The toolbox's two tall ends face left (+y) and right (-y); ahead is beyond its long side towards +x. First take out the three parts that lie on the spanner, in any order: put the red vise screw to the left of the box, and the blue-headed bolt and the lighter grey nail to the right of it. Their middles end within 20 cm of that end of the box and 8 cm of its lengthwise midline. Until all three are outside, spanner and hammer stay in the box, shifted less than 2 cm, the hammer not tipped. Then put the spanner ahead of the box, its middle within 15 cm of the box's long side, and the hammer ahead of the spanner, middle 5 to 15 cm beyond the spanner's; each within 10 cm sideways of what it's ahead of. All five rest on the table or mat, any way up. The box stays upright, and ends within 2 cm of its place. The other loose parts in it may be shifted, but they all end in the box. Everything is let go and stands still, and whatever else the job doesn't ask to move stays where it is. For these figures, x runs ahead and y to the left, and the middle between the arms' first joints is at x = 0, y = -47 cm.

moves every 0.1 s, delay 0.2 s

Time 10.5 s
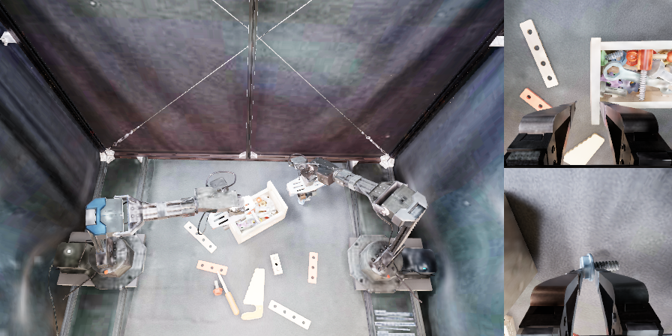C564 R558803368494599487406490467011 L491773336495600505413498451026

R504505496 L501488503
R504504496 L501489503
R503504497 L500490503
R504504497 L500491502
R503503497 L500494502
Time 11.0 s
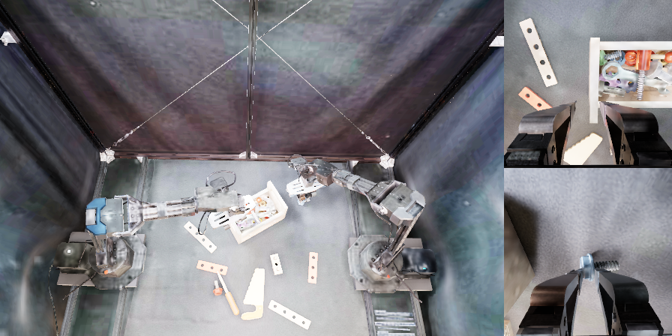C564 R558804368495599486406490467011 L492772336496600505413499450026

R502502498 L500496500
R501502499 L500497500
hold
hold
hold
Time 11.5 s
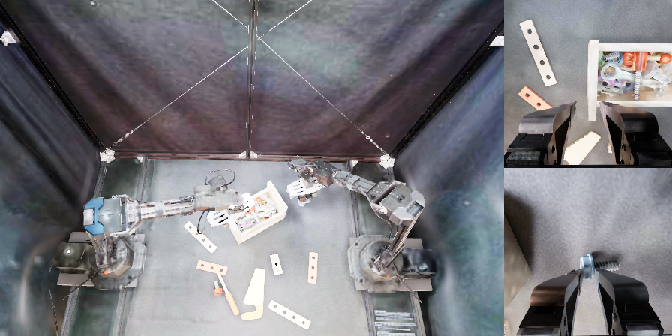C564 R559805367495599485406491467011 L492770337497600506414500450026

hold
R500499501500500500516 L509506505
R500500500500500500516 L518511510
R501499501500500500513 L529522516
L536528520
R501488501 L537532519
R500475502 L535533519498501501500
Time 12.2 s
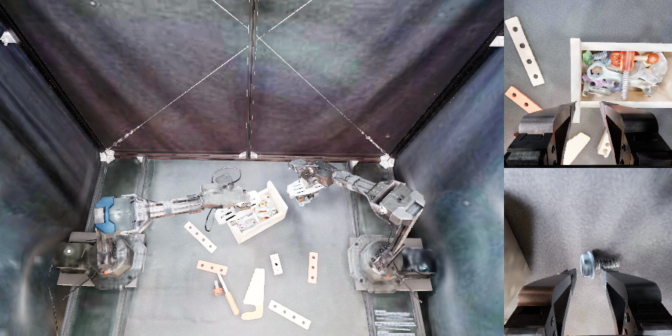C564 R559805367495599485406491467025 L501774341498600506414501449026

R499461503502492500500 L528533515
R497453506504483502500 L523534512
R496454504506473502500 L515533507
R495457502506468502500 L507532504
R492458499506465502500 L503527500
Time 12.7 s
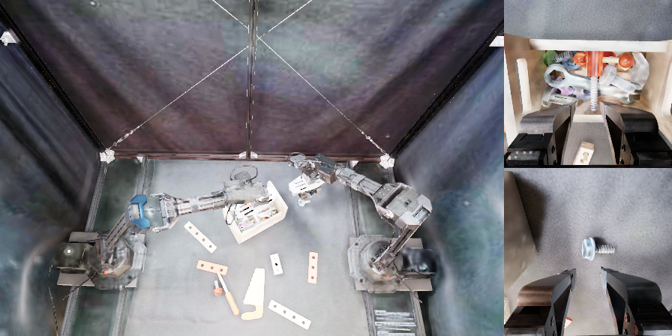C564 R560792367498599485414491450025 L512787348497600505414500448026

R490458498506465502500 L499526499
R488461495505470502500 L497523498
R486463493505476502500 L497519498
R490475495503487502500 L497514498
R494485498502494502500 L497509497
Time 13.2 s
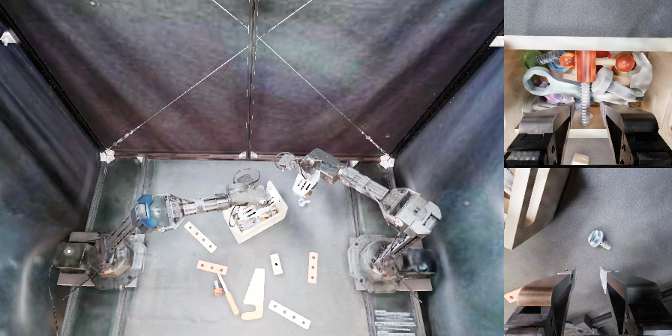C564 R557777365502600491449494414025 L514795349498600505414501449026

R497492502 L496508498
R497493502 L496507498
R498494502 L496507498
R497494503 L496507498
R498495502 L497506498
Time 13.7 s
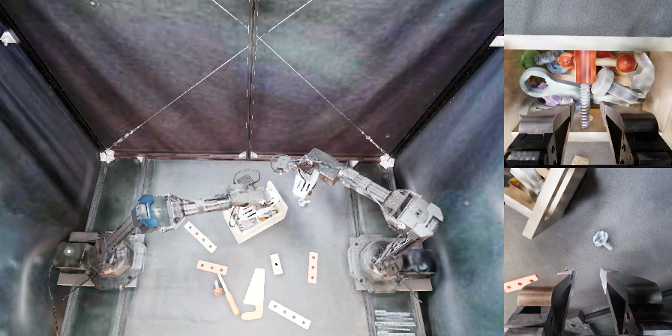C564 R555774364502600492453494412025 L514796349498600505414501449026

R499497501 L499504499
hold
hold
hold
hold
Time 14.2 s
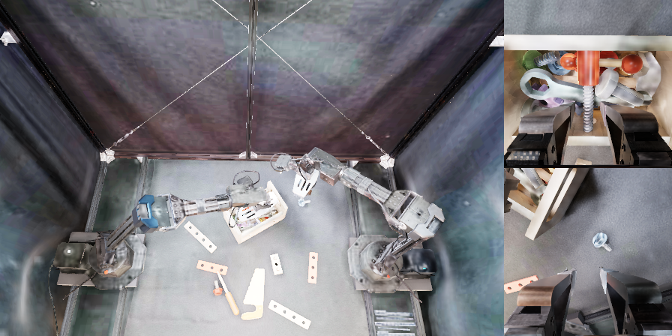C564 R555773365501600493453494412025 L513797349497600504414500449026

hold
L500501500500500500474
L499500500500500500474
L500501500500500500487
L500499500500500500493
L500499500500500500493
L500500500500500500493
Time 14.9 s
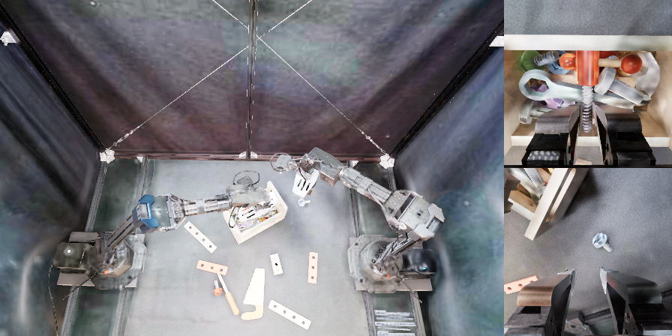C564 R555773365501600493453494412025 L513797349497600504414500449008

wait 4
L502493501
L505485502
L506471502
L505462502
L502449500
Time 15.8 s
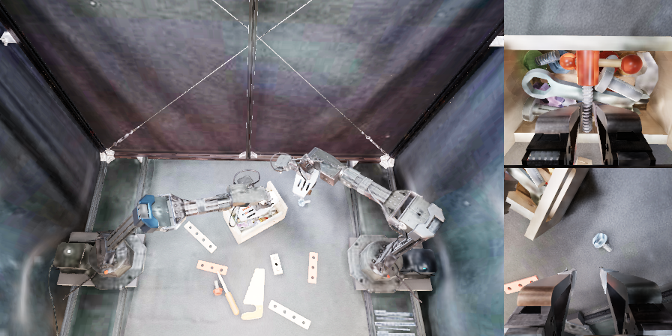C564 R555773365501600493453494412025 L513793349495600504414498449008

L500437500501499498493
L480438490500495499493
L461444481499491500493
L445465471498488501493
L436485466498487503493
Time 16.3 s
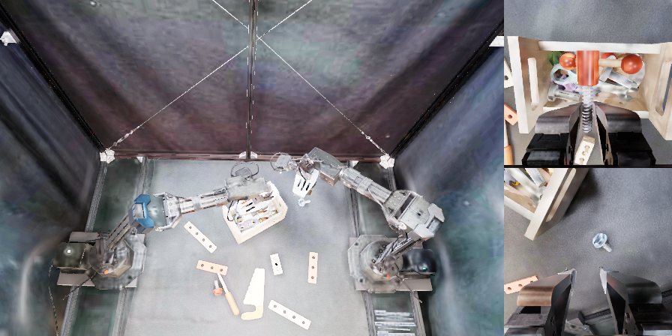C564 R555773365500600493453494412025 L507774347493600503417496445007

L433499463497488503493
L431502462497488503493
L431504463497487504493
L430506463497487504493
L433514464497487505493
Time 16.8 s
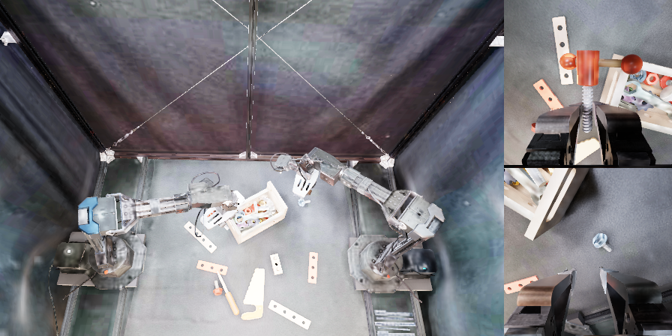C564 R555773365500600493453494412025 L477772333488599497431489429007

L436521466496487505493
L451535473496488505493
L464547479497488505493
L481553487497491504493
L490554493498493504493
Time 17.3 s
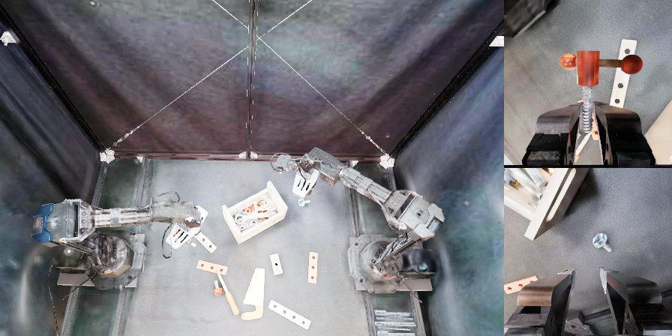C564 R555773365500600493453494412025 L452785320484598489448482417007

L496549496498496503493
L497545497499497503493
L497537498
L497532499
L497525498
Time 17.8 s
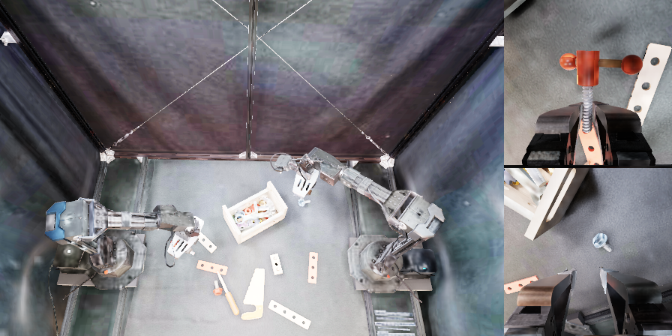C564 R555773365500600493453494412025 L451801319483598487452480415007

L496520498
L496513498
L496508498
L496506498
L496505499
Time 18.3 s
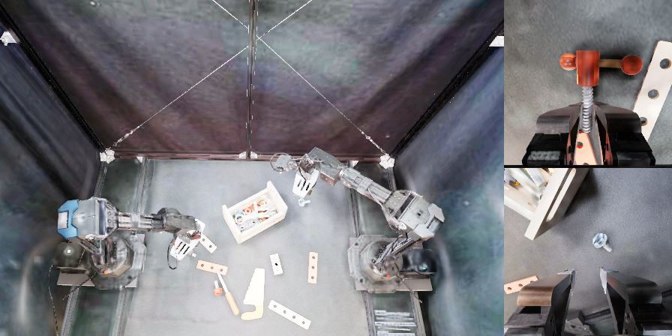C564 R555773365500600493453494412025 L451808319483598487452480414007

L496504498
L496504498
L496503499
L498502499
hold
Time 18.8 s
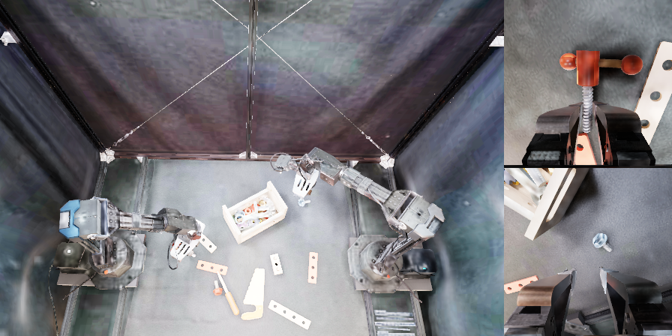C564 R555773365500600493453494412025 L451808319482597487452479414007

hold
hold
hold
R487499499500498500500 L500500500500500500517
R474498497500496499500 L500500500500500500517
R451496494499485499500 L499500500500500500513
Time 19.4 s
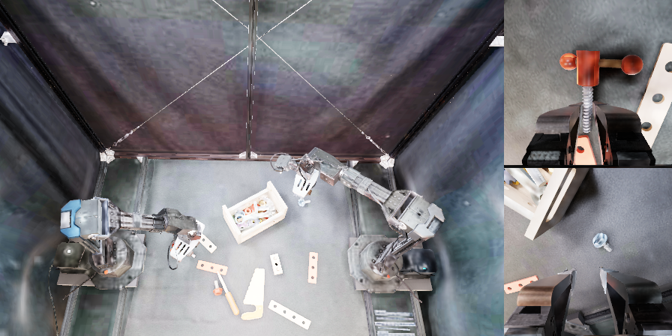C564 R554773365501600493453494412025 L450809319481597486453479414010

R435495491498476499500
R429496489497471499500 L501485501
R429498489497471499500 L504471502
R445514490497473499500 L506462504499512498500
R460530491498474499500 L508461506499524496500
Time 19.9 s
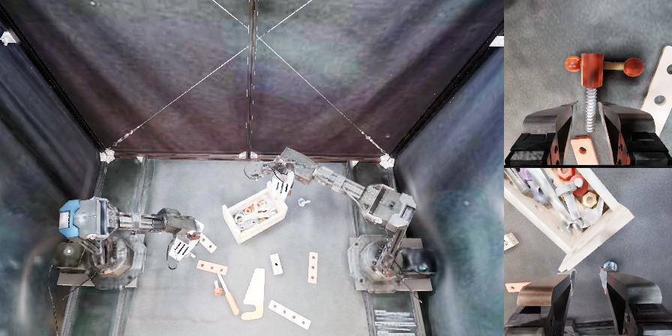C564 R530772362506599490484491402025 L449805318480597486453478415023

R478539493498481500500 L508465506499534494500
R490541497499487500500 L508469505498538494500
R497537497500493500500 L508472504498540494500
R500536497 L508472504498540494500
R500530496 L509472505499540493500
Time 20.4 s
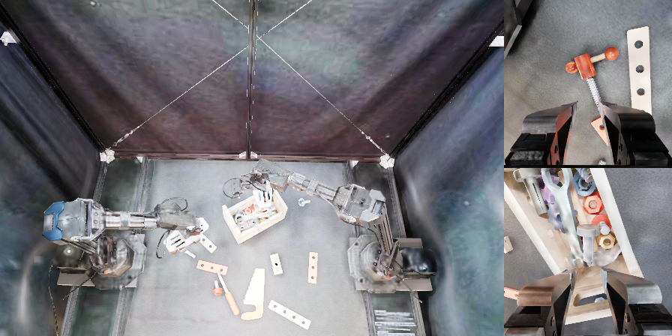C564 R521789359510599489510489401025 L451791320479597492414478454023

R500526496 L509471505499540493500
R500519496 L509472505498540493500
R500515496 L509471506498540493500
R499509497 L510469507499536493500
R499505496 L510467508499531494500
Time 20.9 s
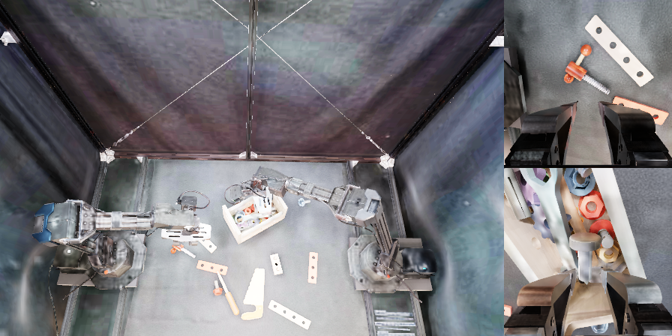C564 R522798359510599490510489401025 L452781322483599498403484515023

R498502498 L508476506500518495500
R498501497 L507486504501507496500
R498501498 L506492502501502497500
R498501498 L507493502501501497500
R498500497 L507494503501501497500
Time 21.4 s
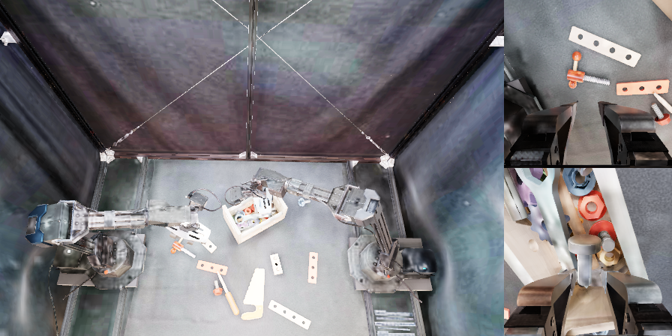C564 R522799359510599490510489401025 L452775323485599500407486535023

R499499499 L507494503502501497500
L505496502
L503497501
L502499500
hold
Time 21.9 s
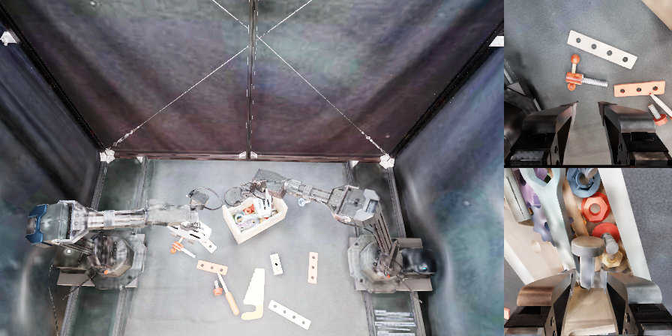C564 R521799358510599490511488401025 L454773323487599501407488536023

hold
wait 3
R500500500500501501475
R499499501500501501475
R500500499500500500487
R501499499500500500487
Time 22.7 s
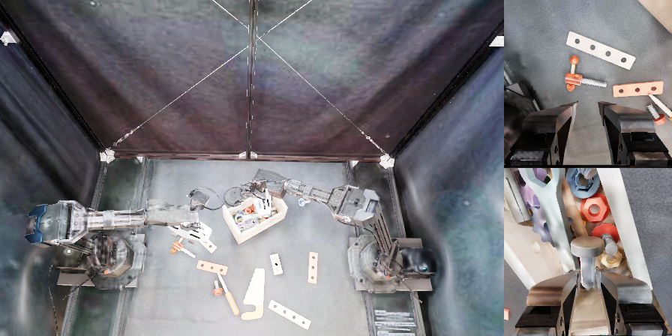C564 R521799358509599490511489401014 L454773323488599501408488536023

R501499499500500500487
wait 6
R497492501
R495484502
R495470503
R495460503
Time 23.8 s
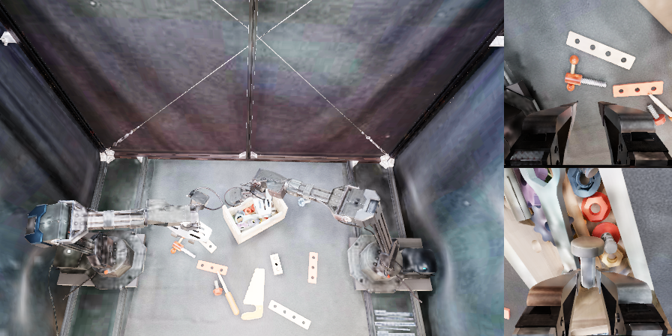C564 R521797358511599489511488401014 L454773323488599501408488536023

R497446503500501503490
R499436503500501504490
R511432511498501509490
R523432519496501513490
R543453534495502516490
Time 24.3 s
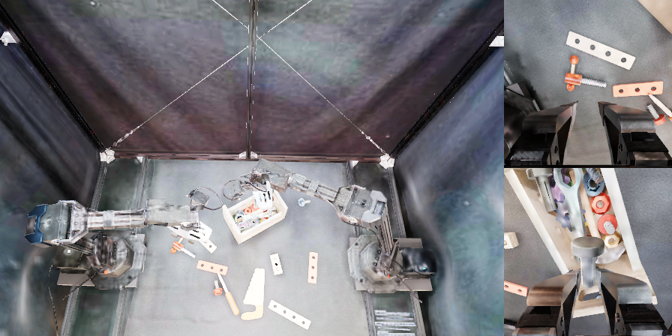C564 R522776357508599488513487402014 L454773323488599501408488536023

R557476540494502516490
R557514537493503516490
R550539531493503516490
R529557517493503515490
R514564508493502514490
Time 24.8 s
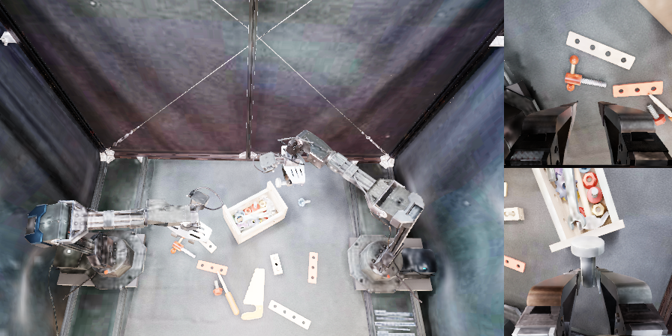C564 R543769372483596479517482403014 L454773323488599501408488536023

R503562502494502512490
R500561499494502510490
R500555501495502506490
R500550501496502503490
R501543500496502501490
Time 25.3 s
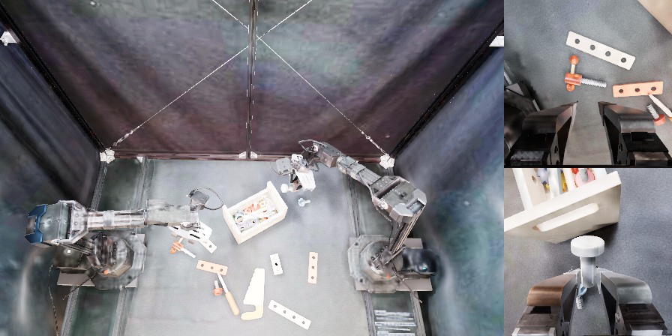C564 R546795373465590473520479404014 L454773323488599501408488536023

R502537499497501500490
R503529500
R503523501
R502516500
R502511501
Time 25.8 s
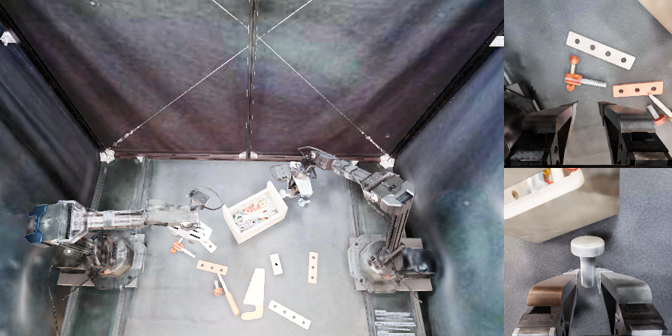C564 R546805373464589473520479404014 L454773323488599501408488536023

R503508499
R502507500
R503507499
R502507499
R503505500
R502504500
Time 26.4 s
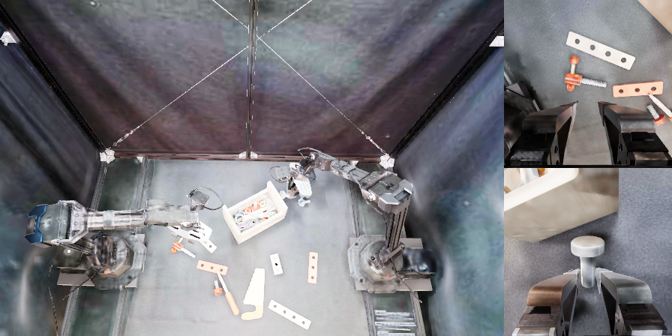C564 R546807373464589472519478404014 L454773323488599501408488536023

hold
hold
hold
hold
R500500501500501500517 L512500506499502500507
R500500500500501500517 L524499511499505500507
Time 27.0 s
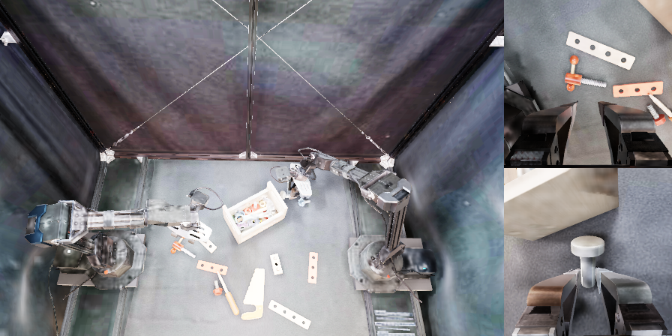C564 R546808373464589471519477405014 L454773323488599501408488536023

R500500500500500500514 L544498521500516499500
L558497529500526498500
R503489501 L567496533500533498500
R504476504 L570495536500536498500
R511457507 L567500534500535498500
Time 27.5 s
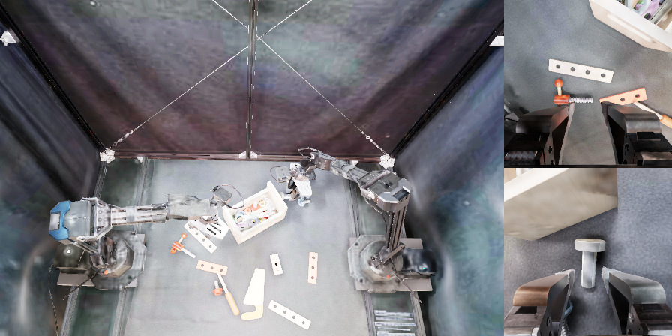C564 R547808373465589471519476405030 L474773332489599504422489562029

R516442512 L564505533500534497500
R528438514 L554515530500530497500
R537439514 L545524525500527497500
R547449512 L531531519500519497500
R552457511 L522534515500513497500
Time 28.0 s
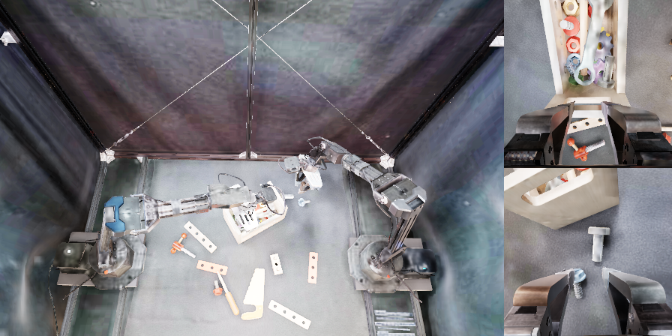C564 R557788376465589470518475405030 L500779344493600507464491593029

R547470508 L512532510500507497500
R540477506 L507529507500503497500
R521487502 L502524505
R509493500 L499521504
R501497499 L498515503
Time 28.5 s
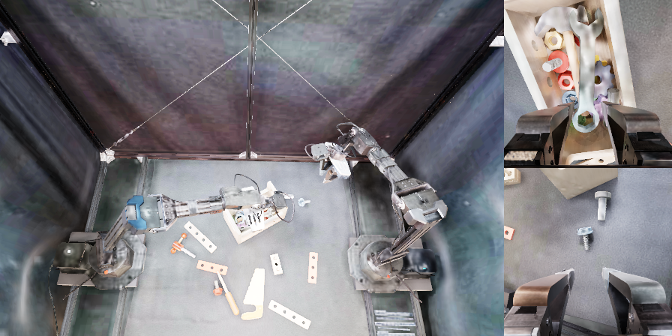C564 R576776379464589471518476404030 L506795348496600508475492596029

R499498499 L498511503
R499498499 L498504502
R499498499 L498500502
R499498499 L497498502
R499498500 L497498502
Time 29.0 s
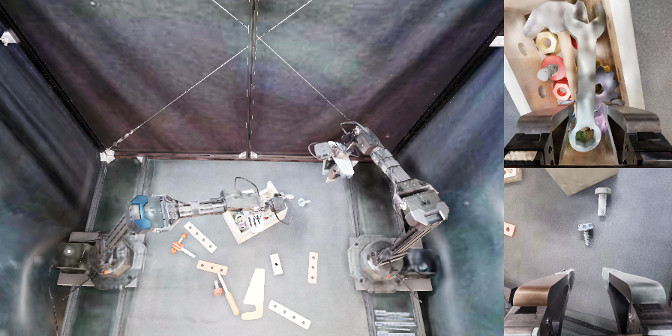C564 R576775379464589472518477404030 L506800348497600508475492596029

L497497501
L497498501
L498497500
L498496500
L498497500
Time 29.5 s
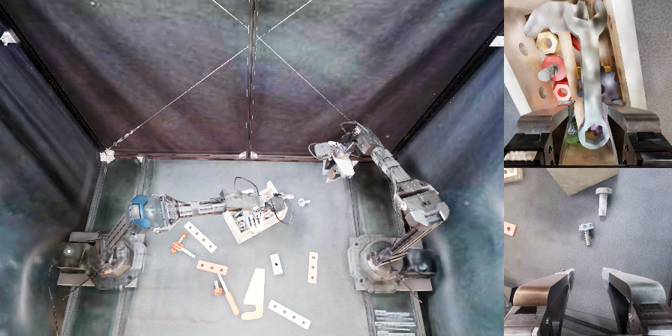C564 R576775379464589472518477404030 L506800349497600508475492596029

L500496499
L500497500
L502496501
L503496500
L502497501
